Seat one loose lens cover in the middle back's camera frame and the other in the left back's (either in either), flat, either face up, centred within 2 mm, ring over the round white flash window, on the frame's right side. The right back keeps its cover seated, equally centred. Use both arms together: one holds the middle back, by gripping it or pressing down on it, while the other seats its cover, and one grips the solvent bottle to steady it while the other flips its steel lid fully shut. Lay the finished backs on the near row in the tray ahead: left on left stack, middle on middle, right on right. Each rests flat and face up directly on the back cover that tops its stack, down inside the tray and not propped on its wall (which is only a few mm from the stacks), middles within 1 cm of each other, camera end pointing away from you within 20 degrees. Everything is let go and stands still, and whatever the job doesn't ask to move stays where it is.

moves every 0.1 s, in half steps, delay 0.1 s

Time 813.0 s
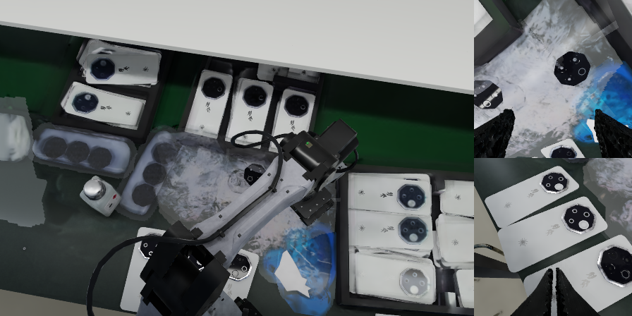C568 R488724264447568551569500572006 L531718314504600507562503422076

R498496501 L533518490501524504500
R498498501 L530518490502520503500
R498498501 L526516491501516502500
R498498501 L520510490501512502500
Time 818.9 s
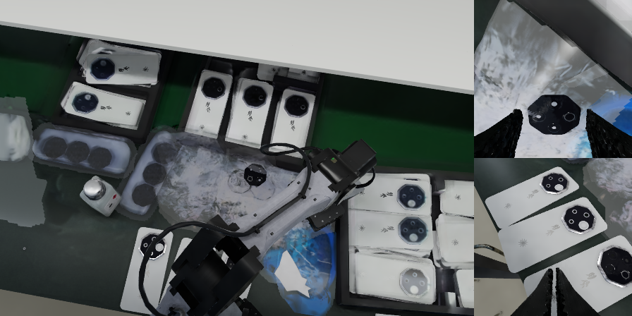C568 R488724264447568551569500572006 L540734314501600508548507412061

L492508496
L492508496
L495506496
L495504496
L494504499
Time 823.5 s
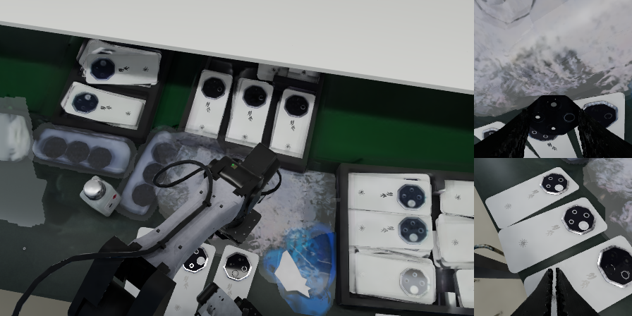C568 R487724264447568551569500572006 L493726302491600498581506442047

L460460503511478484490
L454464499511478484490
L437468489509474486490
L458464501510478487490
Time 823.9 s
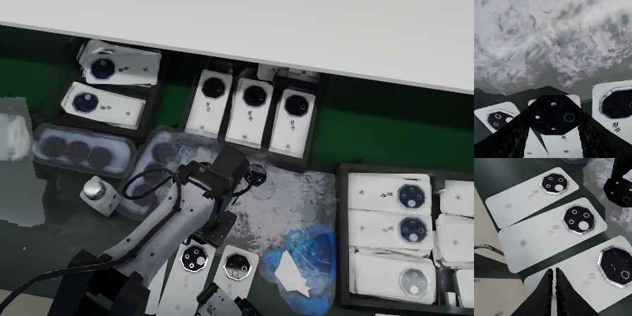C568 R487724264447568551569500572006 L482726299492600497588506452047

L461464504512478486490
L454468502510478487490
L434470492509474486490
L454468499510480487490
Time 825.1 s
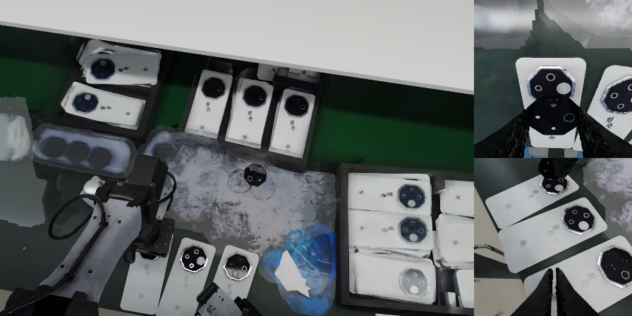C568 R487724264447568551569500572006 L457729293495600493598503482047

L502496519516500491490
L507488522516500491490
L508488521514502492490
L508490521513502490490
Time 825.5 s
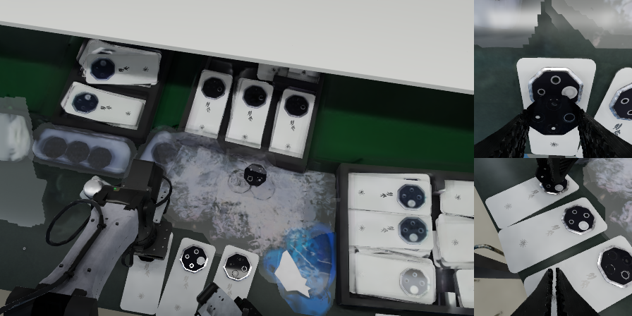C568 R487724264447568551569500572006 L456731292496600494599503484047

L509496518511502492490
L508498517511502492490
L508494517510502493490
L508490517510502493490
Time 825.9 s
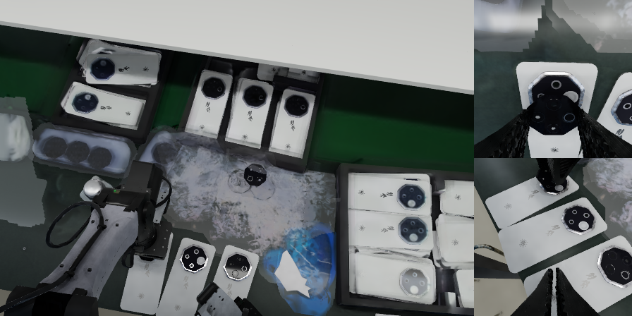C568 R487724264447568551569500572006 L455733293496600495599503484047

L508486517508502491490
L509488516507502492490
L508486514507502492490
L510486513507502492490
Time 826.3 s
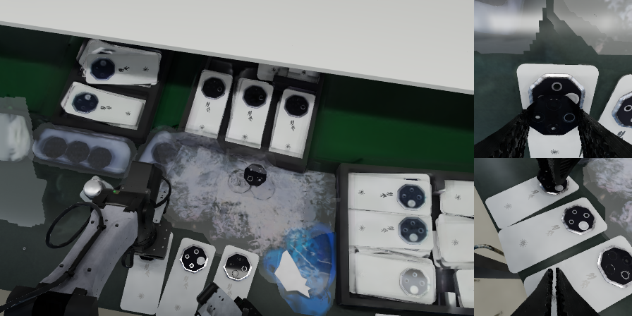C568 R487724264447568551569500572006 L455733293497600496599503484047

L508488514508502494490
L508488514506502495490
L504488512508502497490
L503488510506500498490
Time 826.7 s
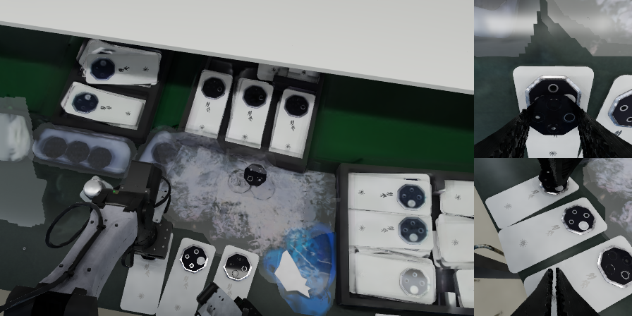C568 R487724264447568551569500572006 L456733293499600496599501483047

L501488512506500498490
L502490509
L500492507
L499494506
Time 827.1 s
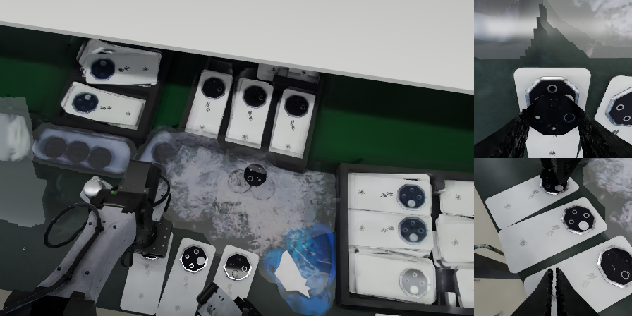C568 R487724264447568551569500572006 L457732294500600498599500483047

L500498503
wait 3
L500508500
L498514501
L498518501503500500490
L498524497
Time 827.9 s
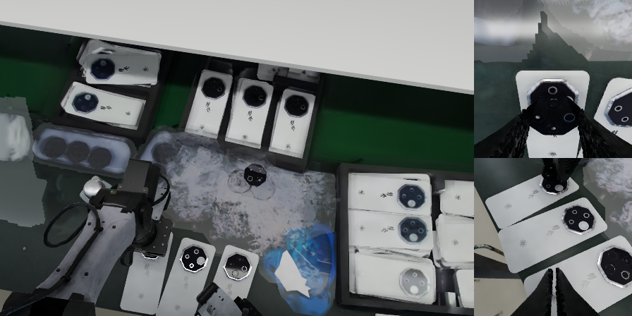C568 R487724264447568551569500572006 L457731295500600500599500483047

L497528492
L496530485
L496530485494500502490
L497528482493500500490
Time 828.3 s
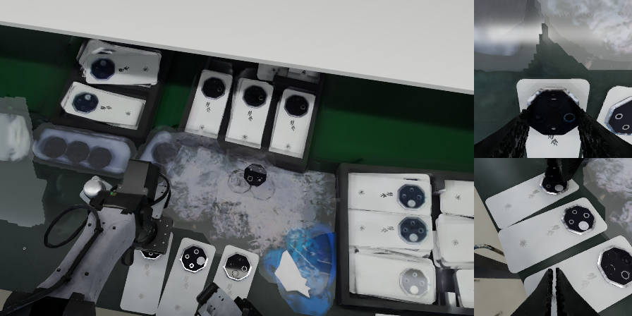C568 R487724264447568551569500572006 L457732297501600503599500483047

L496526481491500502490
L496526478491500502490
L496526478490500503490
L496526478490500503490
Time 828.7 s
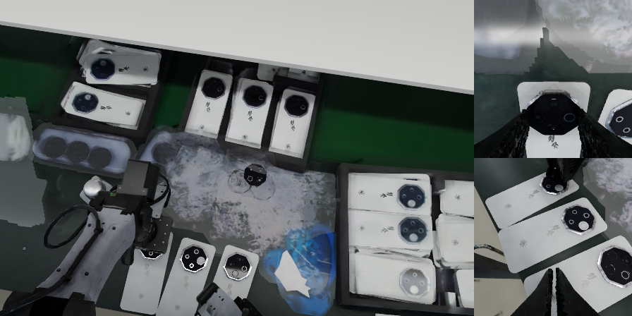C568 R487724264447568551569500572006 L457732297501600504599500483047

L496524478490500503490
L497522480491500502490
L498516487493500500490
L498508494
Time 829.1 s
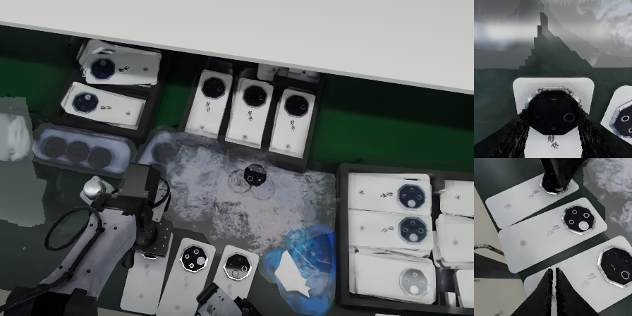C568 R487724264447568551569500572006 L456735295500600501599500483047

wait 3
L500500500
L501502502
hold
hold
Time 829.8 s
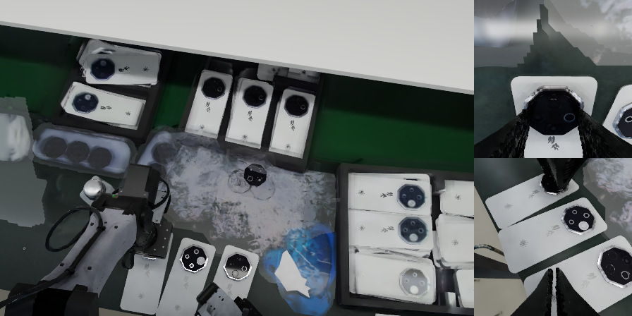C568 R487724264447568551569500572006 L456736295500600500599500483047

L501502502
L501502504
hold
hold
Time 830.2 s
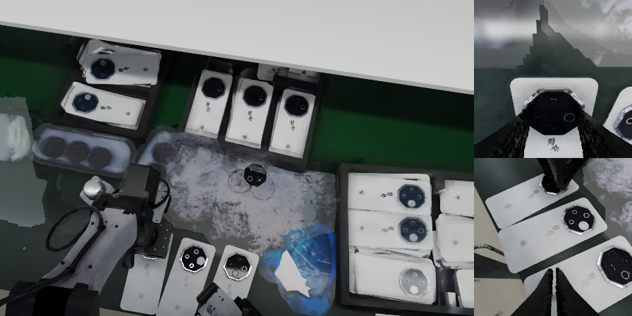C568 R487724264447568551569500572006 L456736295500600500599500483047

hold
hold
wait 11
L501498502501500502514
L501498502500500500512
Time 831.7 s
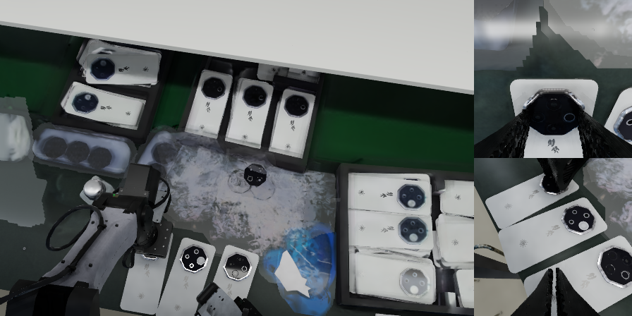C568 R487724264447568551569500572006 L456736295500600500599500483048

L500500500500500500509
hold
hold
hold
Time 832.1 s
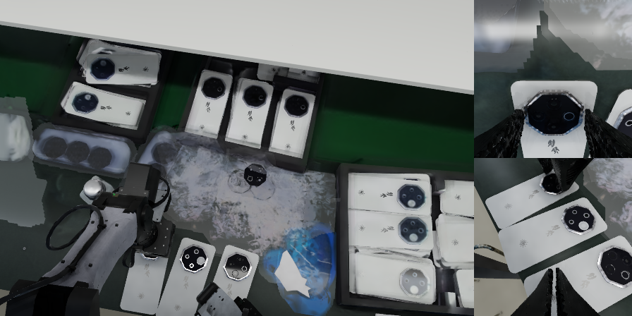C568 R487724264447568551569500572006 L456736296500600500599500483058

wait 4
L500484497
L500468497
L503436500
L504410499498504501500
L522408503500518503500
L538422504498532504500
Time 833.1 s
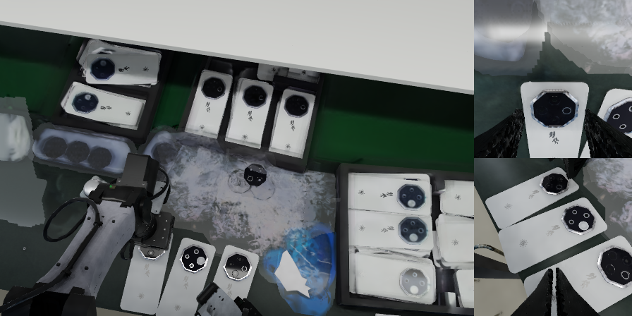C568 R487724264447568551569500572006 L457729299501600503598500483058

L552452503494546505500
L555474504490552507500
L552492509490552510500
L551500512490554510500
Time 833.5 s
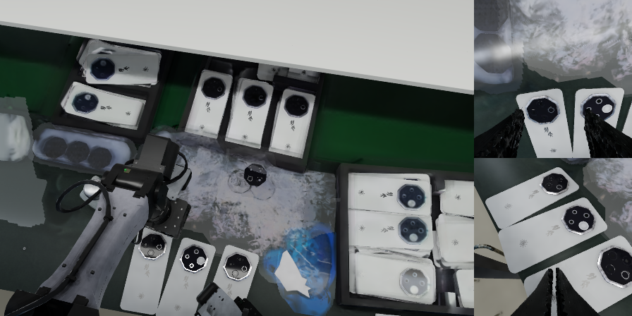C568 R487724264447568551569500572006 L466720305501600505593501462058

L551496515493554510506
L552492519496554511506
L550492520497556510505
L549494519497556512500
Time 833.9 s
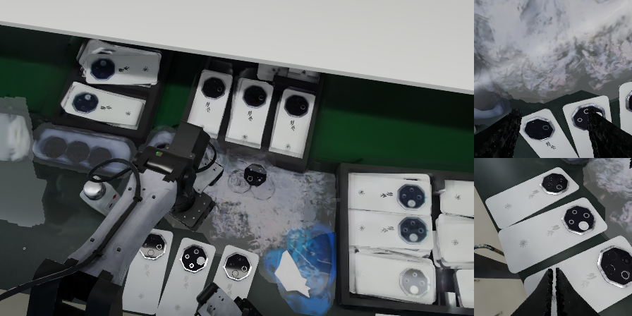C568 R487724264447568551569500572006 L477720310502600504579501439064

L547496520497556512500
L548496521497556512500
L546498521497556512500
L546498521498556514500
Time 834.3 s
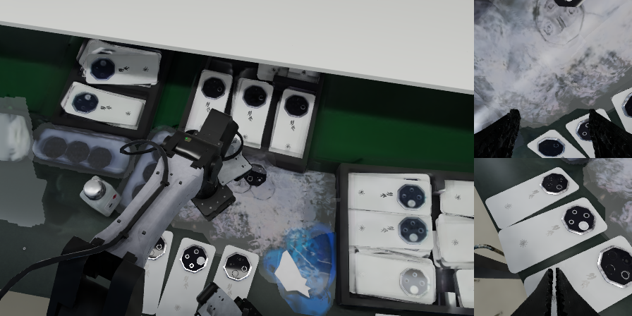C568 R487724264447568551569500572006 L487720317502600506560504420066

L547498520498556514500
L549498519498558514500
L546498518497558512506
L546498518497558512506
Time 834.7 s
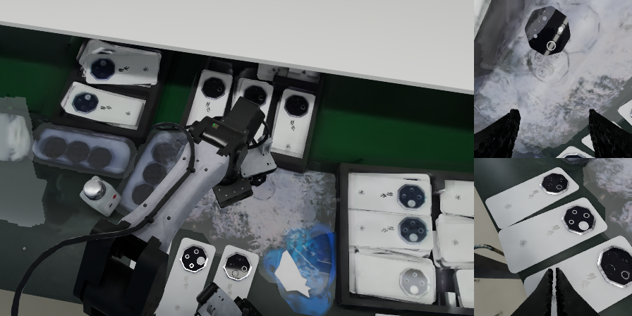C568 R487724264447568551569500572006 L497719323502600509536507407067

L543500518497556512500
L541502512497554512500
L527504502497542512500
L520510497497536512500
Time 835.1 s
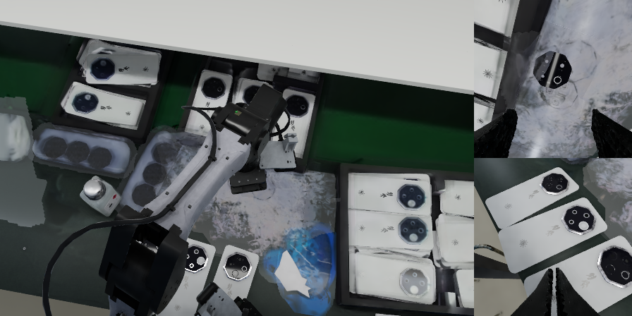C568 R487724264447568551569500572006 L506718330503599511511510401071

L515514496494530512500
L514516499496528511500
L512518496496524511500
L508514491496520511500
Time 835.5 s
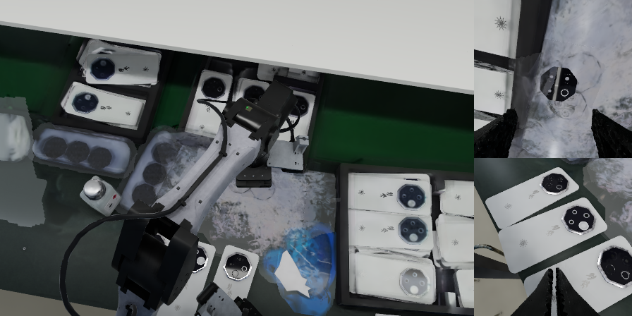C568 R487724264447568551569500572006 L510719332504599511497511401071

L506516491496516511500
L502518489497512510500
L500524487494510509500
L499524488496508508500
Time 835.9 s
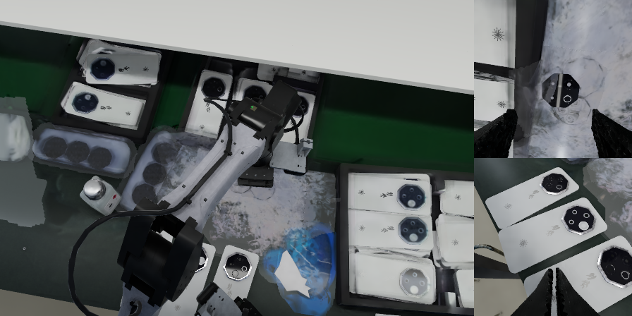C568 R487724264447568551569500572006 L511721333504599511491511401071

L499524488496506508500
L499520488496504508500
L499518488496504508500
L499518488496504508500
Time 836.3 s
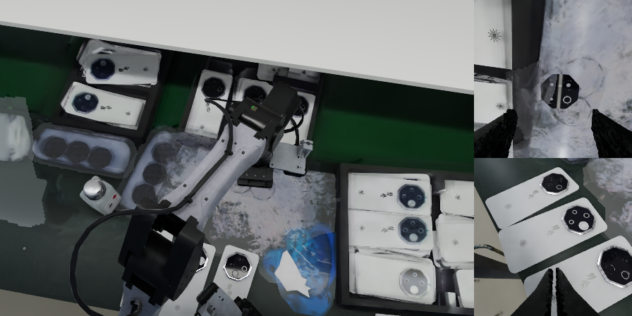C568 R487724264447568551569500572006 L511721333503599510489511401071

L499516488498504507500
L499514488498504507500
L497512490498502507500
L496512491498502507500
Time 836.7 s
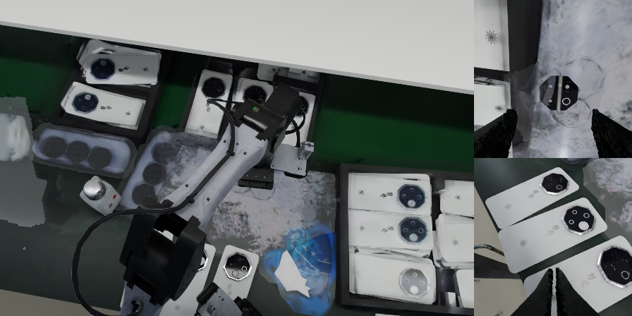C568 R487724264447568551569500572006 L512722332503599510488511401071

L494510492
L494506495
L495504496
L496502495
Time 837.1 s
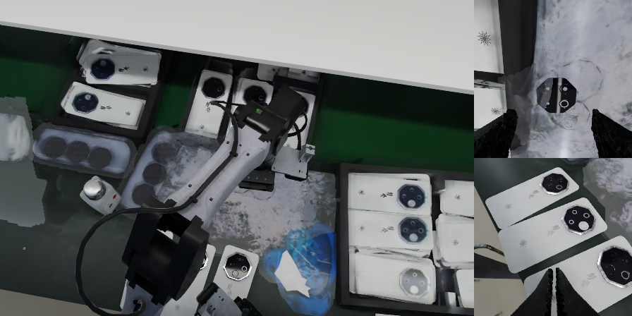C568 R487724264447568551569500572006 L512723332501600510487510401071

L496500495
L496500495
L498500497
hold
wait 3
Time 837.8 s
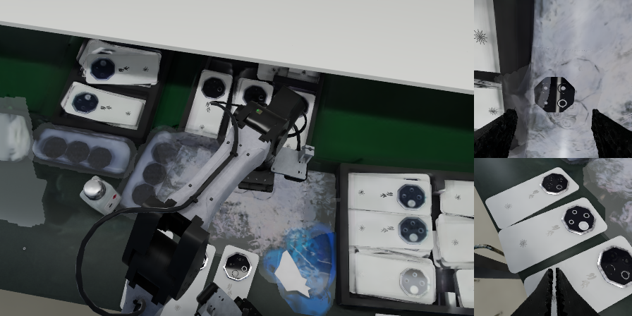C568 R487724264447568551569500572006 L511724331500600509487509401071

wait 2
L500510503501498504494
L500520503500498510494
L500524503500498510500
L502522503502498509495
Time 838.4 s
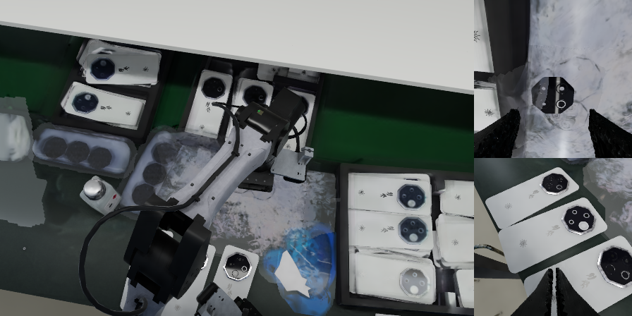C568 R487724264447568551569500572006 L511726331497600508486507401066

L504508509505498506495
L504504512506496505500
L505504514505496504500
L507504512504496502500
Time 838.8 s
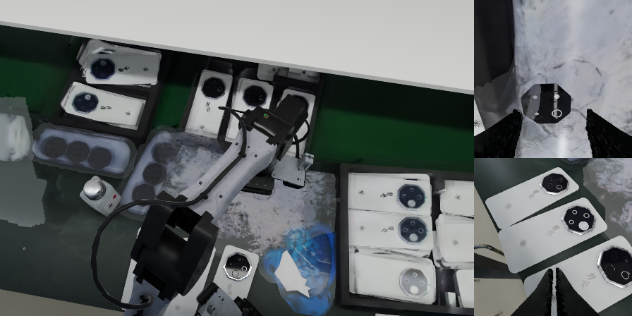C568 R487724264447568551569500572006 L510730330492599507485505401061

L508502514506496501500
L507496512506494498500
L508494511506494498500
L508494511506494498500
